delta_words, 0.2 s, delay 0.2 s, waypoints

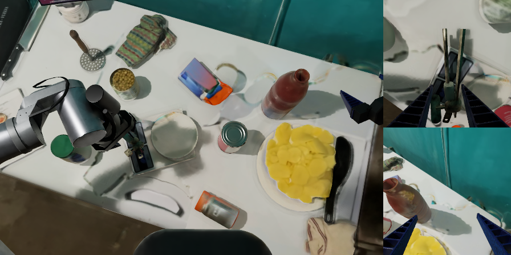R 398 658 256, -31 59 75, 92 1 38, 103. L -187 832 168, 8 99 6, 72 -10 69, 52. Camera 910, 0 97 23, 100 0 0

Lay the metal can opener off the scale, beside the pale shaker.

L left 1 up 26 away 3 tipaway 1 close 41
